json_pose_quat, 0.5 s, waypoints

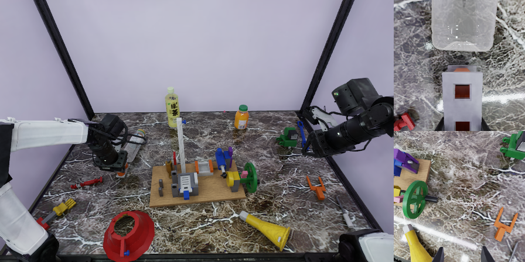R 237 -331 222, 42 21 -88, 27 -96 -10, 36. L 317 296 46, 22 -1 -97, -8 -100 0, 32. Camera -171 -6 653, 76 1 -65, 0 -100 -1
{"right": {"position": [0.237, -0.331, 0.222], "rotation": [0.082, -0.962, -0.120, -0.231], "gripper": 0.036}, "left": {"position": [0.317, 0.296, 0.046], "rotation": [0.003, 0.993, -0.041, 0.113], "gripper": 0.032}}

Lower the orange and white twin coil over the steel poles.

{"right": {"position": [0.237, -0.331, 0.223]}, "left": {"position": [0.224, 0.139, 0.114], "rotation": [-0.014, 0.992, 0.039, 0.119], "gripper": 0.020}}
